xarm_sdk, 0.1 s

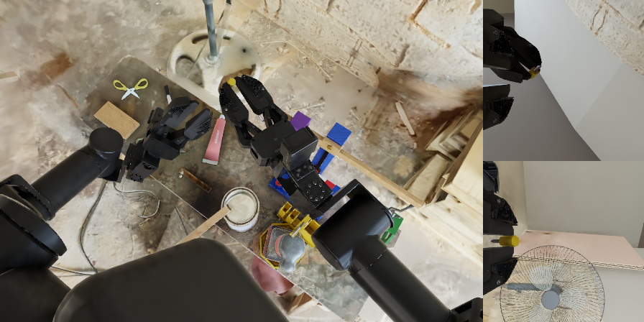R 423 234 481, 37 92 9, 93 -38 3, 14. L 366 283 426, 56 -44 71, -25 72 65, 19. Camera 148 18 995, 29 21 -93, 58 -81 0
right.set_servo_cartesian([423.0, 234.2, 481.2, 20.2, -84.6, -132.2])
right.set_gripper_position(146)
left.set_servo_cartesian([366.1, 282.8, 425.7, 42.5, 16.9, 34.3])
left.set_gripper_position(199)

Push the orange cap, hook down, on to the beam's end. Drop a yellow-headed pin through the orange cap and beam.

right.set_servo_cartesian([441.0, 224.8, 462.4, 128.6, -87.8, -238.9])
right.set_gripper_position(0)
left.set_servo_cartesian([360.7, 280.3, 410.0, 47.7, 12.7, 38.1])
left.set_gripper_position(202)
